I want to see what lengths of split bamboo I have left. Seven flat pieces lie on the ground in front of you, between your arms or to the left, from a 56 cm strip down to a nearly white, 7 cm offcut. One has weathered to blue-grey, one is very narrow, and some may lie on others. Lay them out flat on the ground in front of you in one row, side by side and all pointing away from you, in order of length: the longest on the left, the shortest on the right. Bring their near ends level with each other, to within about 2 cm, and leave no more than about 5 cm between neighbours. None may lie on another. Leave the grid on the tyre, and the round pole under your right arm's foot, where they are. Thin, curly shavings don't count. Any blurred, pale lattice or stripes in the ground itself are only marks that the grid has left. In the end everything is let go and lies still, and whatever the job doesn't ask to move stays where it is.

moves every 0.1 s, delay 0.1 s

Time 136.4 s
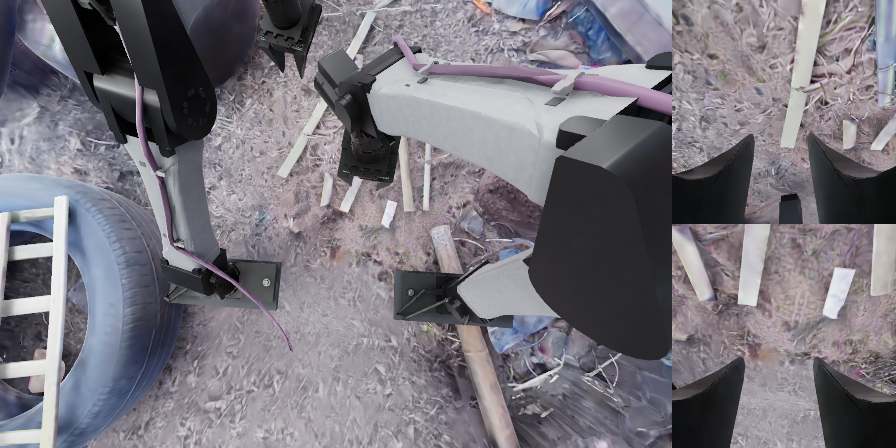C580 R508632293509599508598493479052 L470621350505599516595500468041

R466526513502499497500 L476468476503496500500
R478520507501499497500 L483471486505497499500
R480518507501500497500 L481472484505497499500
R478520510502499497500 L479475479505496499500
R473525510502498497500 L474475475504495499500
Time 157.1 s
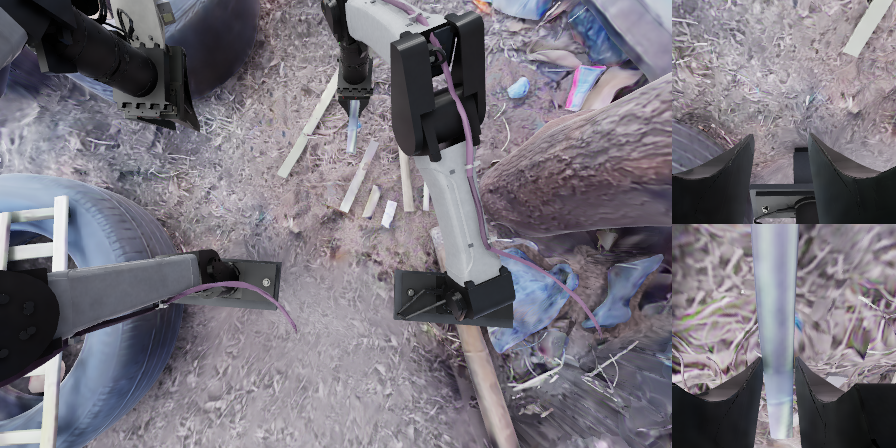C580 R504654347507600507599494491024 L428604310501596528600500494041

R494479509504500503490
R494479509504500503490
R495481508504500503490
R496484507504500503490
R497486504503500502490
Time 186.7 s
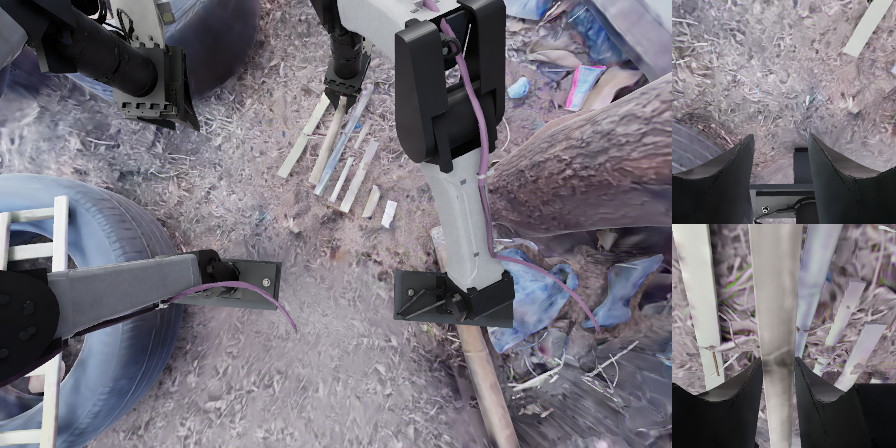C580 R495644343504599510593500464023 L428604310501596528600500494041

R486524504500508497490
R490525500499506496490
R492523501500505497490
R494523502501504497490
R496519500500503496490
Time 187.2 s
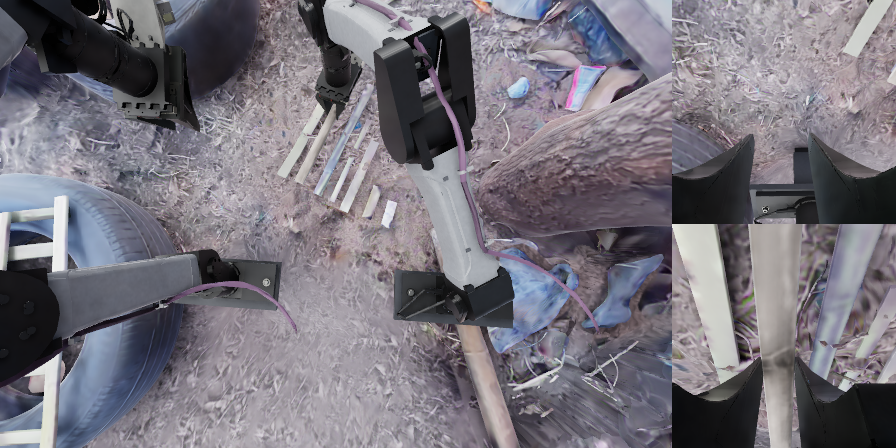C580 R491651344505600508591499458023 L428604310501596528600500494041

R497518499500502496490
R497517499500502496490
R498517499500501497490
R498518500501501497490
R499515500501501497490
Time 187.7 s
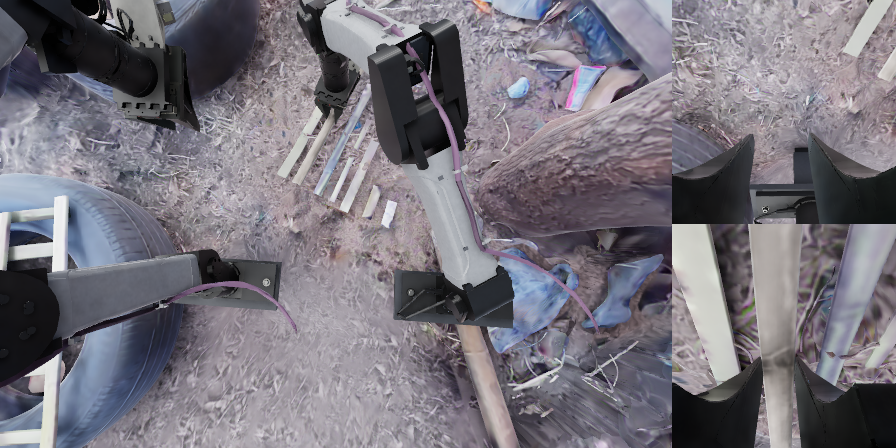C580 R490655345505600509590500456023 L428604310501596528600500494041

R500517497500501496490
R501520496499501496490
R501520495498500496490
R502519493498500495490
R501515495499500496490
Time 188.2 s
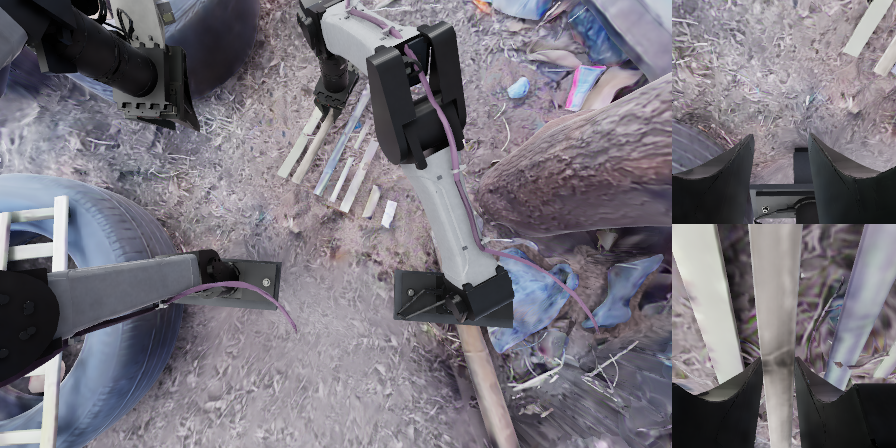C580 R490657345505600509590500456023 L428604310501596528600500494041

R501511496499500496490
R501511496499500496490
R501511496499500496490
R501509497500500497490
R500504499
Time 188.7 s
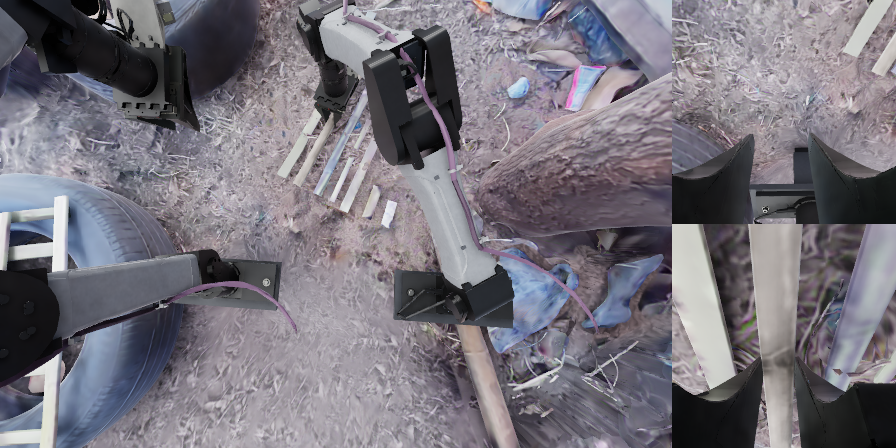C580 R490659344507599508590497456023 L428604310501596528600500494041

hold
hold
hold
hold
hold
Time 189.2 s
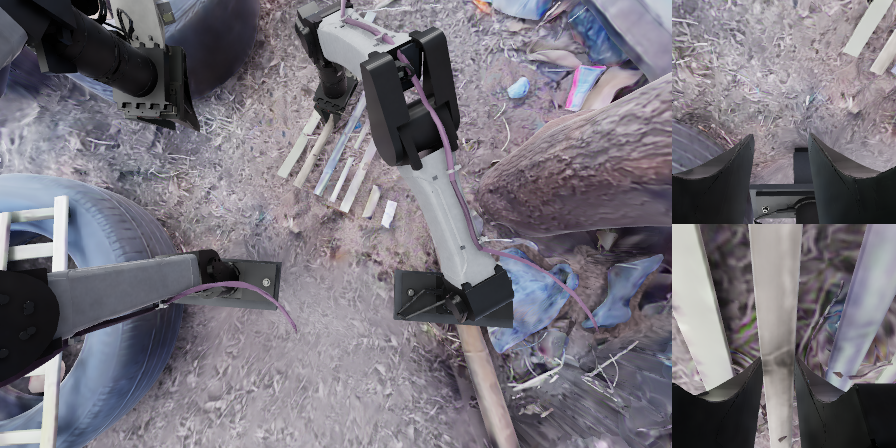C580 R490659344508599509590497456023 L428604310501596528600500494041

hold
hold
hold
hold
hold
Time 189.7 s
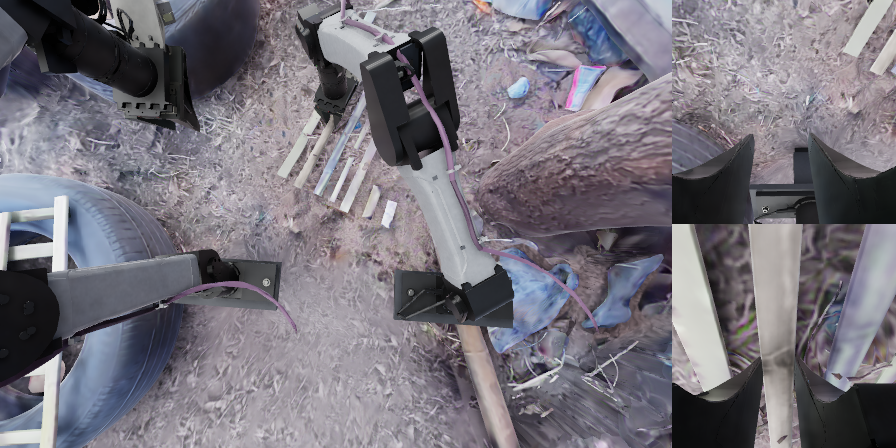C580 R490660344508599508590496456023 L428604310501596528600500494041

hold
R500498501500500500514
R500498501500500500514
R499498501500500500512
hold
R499498501
R499498502
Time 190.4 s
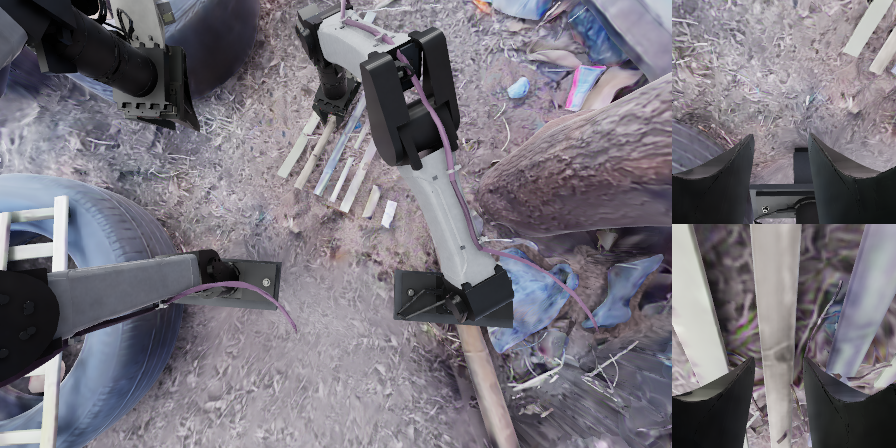C580 R490660344508599508590496456036 L428604310501596528600500494041

R496493507
R494487511
R495483509
R499485502
R503479495
R505469494
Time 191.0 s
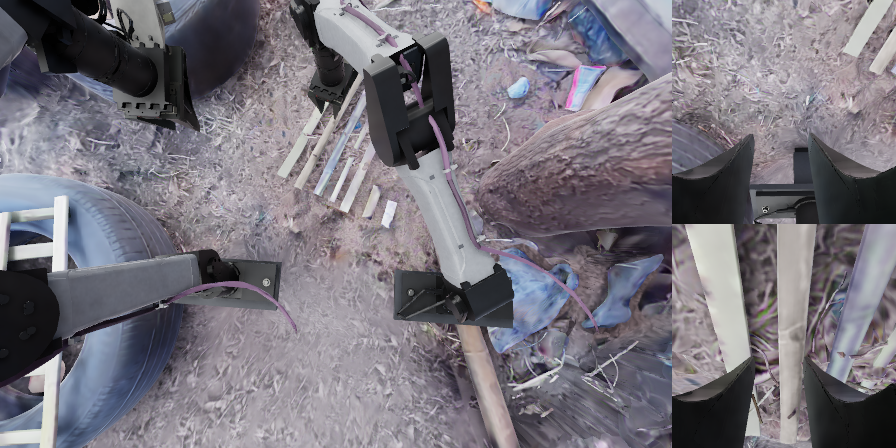C580 R489652346508599508590496456036 L428604310501596528600500494041

R509453491
R512435490503499502500
R520427482505498502500
R527432476505498502500
R532452471503497501500
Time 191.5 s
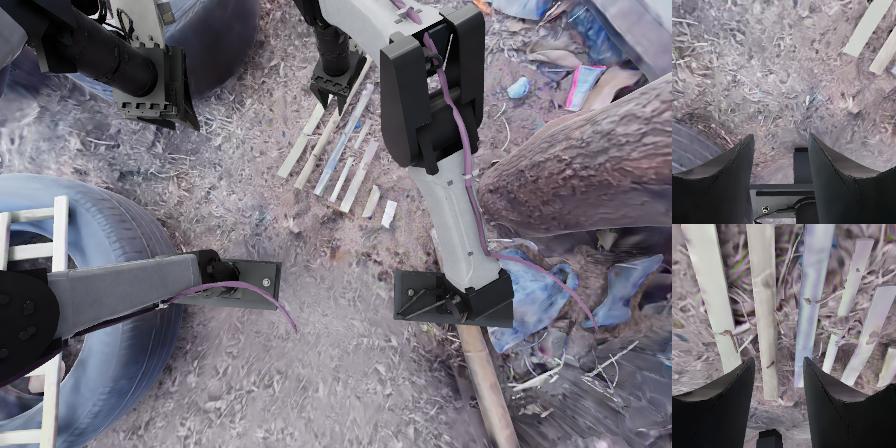C580 R493633337509599507590495457036 L428604310501596528600500494041

R534469472502497500500
R532482476
R532489474500497500500
R532492472501497500500
R530492473501497500500
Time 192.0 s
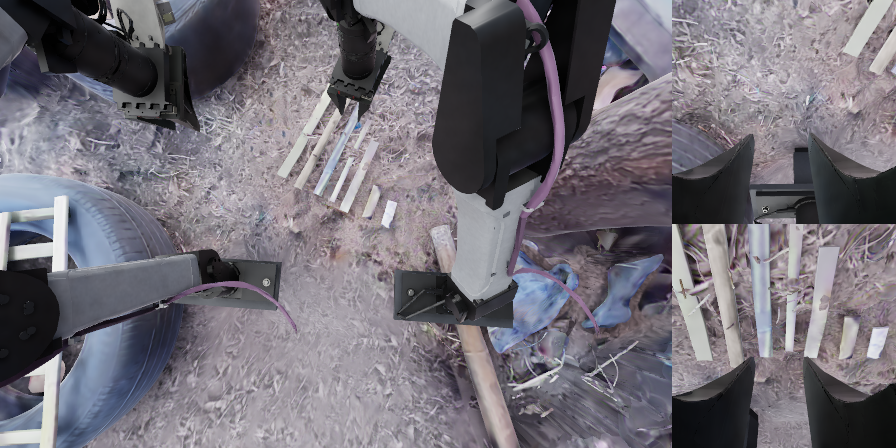C580 R504626326509599508591496459036 L428604310501596528600500494041

R530491474502497500500
R532493472502497501500
R535494468501497500500
R535494468501497500500
R532496470502496500500
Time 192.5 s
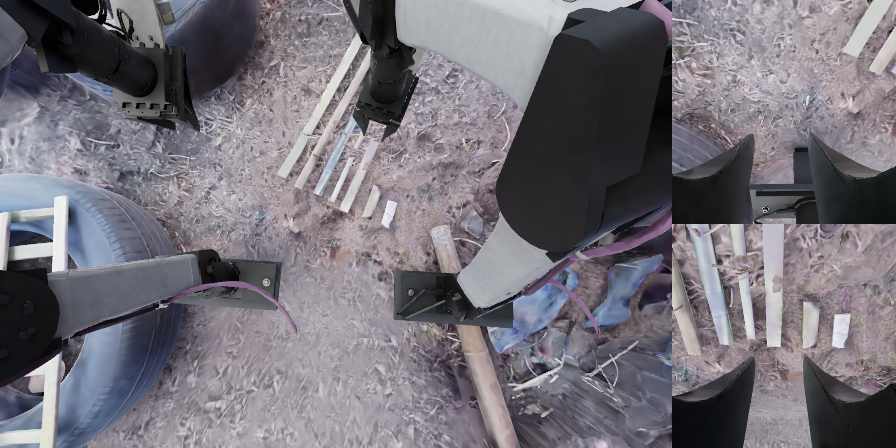C580 R516624314508599509592496461036 L428604310501596528600500494041

R529497473501496500500
R521498482501497500500
R517498485
R516499486
R517499485
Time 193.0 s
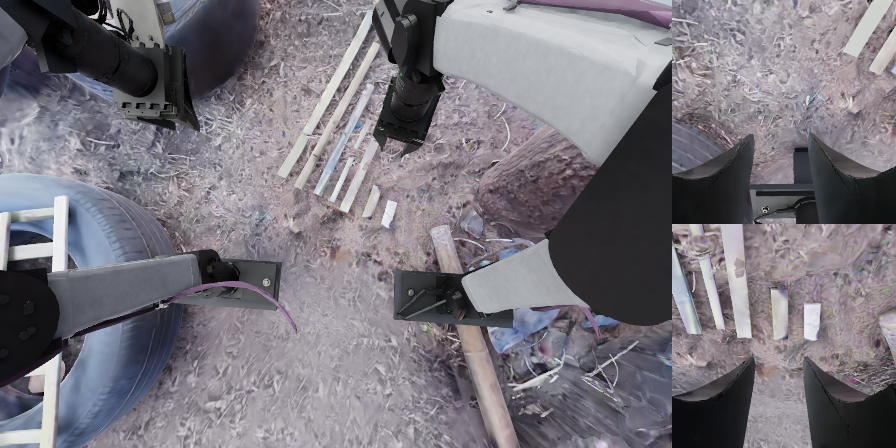C580 R523624306508599510593496463036 L428604310501596528600500494041

R515498488501498501500
R512499489
R509499492
R508500493
R509500492
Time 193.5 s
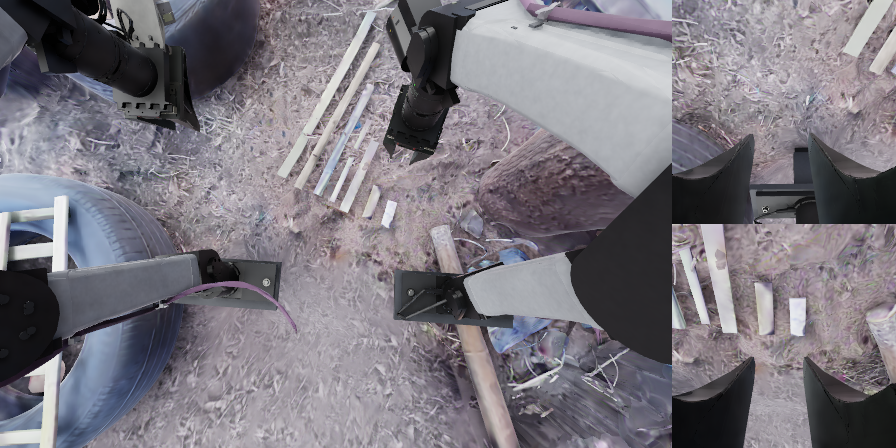C580 R527623303508599511593496464036 L428604310501596528600500494041

R510500490
R510499490
R507499493
R505500495
R504501495
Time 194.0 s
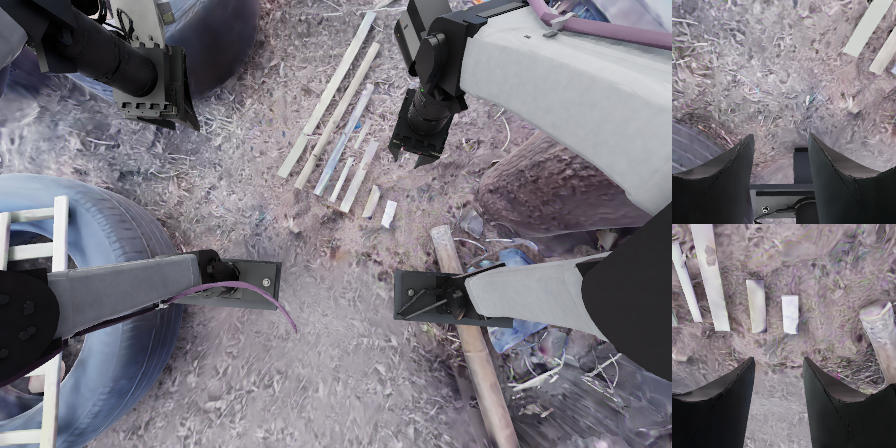C580 R529623301508599511593496465036 L428604310501596528600500494041

R504501495
R504500496
R504500497
R502499497
R500500498
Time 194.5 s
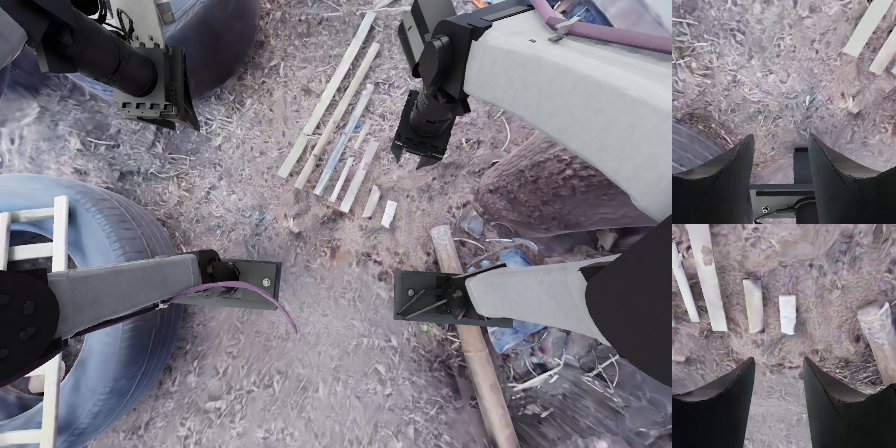C580 R530623301508599511593496465036 L428604310501596528600500494041

hold
hold
hold
hold
hold
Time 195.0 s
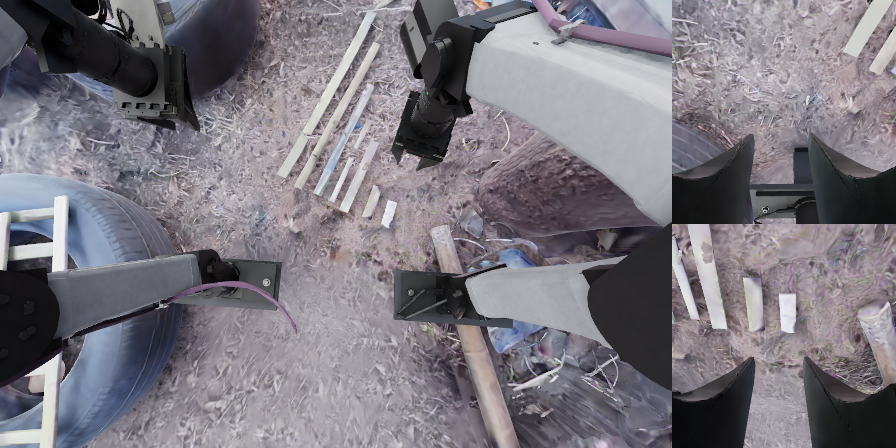C580 R530623300507599511594497465036 L428604310501596528600500494041

hold
hold
hold
hold
hold
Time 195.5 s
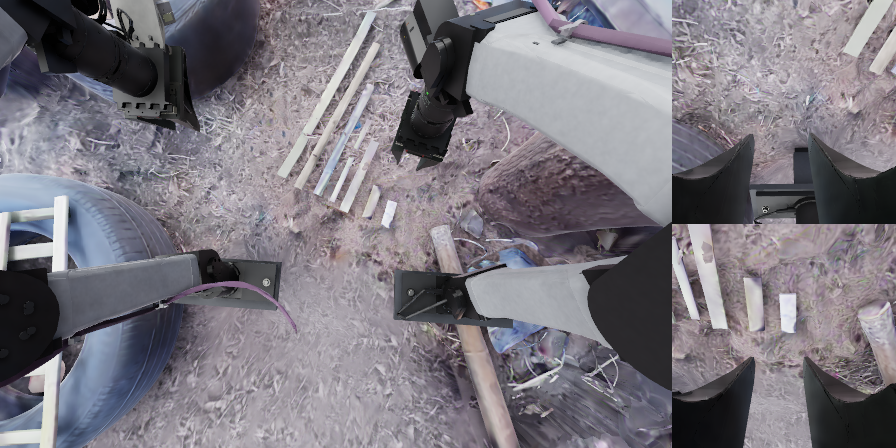C580 R530623300507599511594497465036 L428604310501596528600501494041

hold
hold
hold
hold
hold
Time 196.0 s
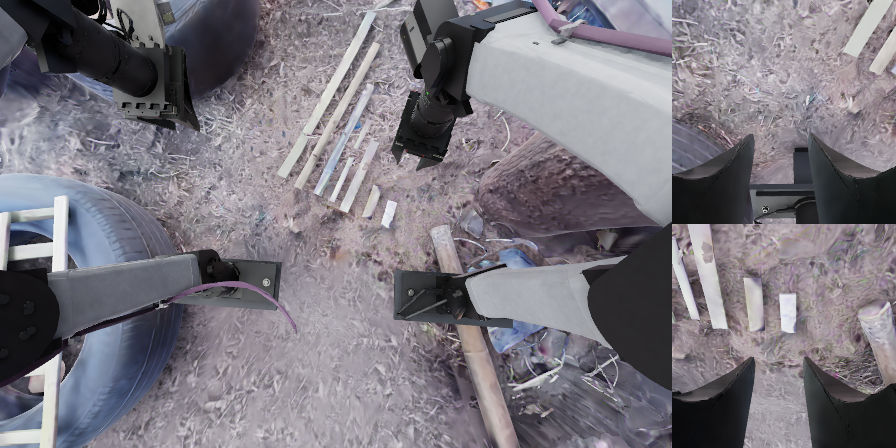C580 R530623300507599511594497465036 L428604310501596528600501494041

done
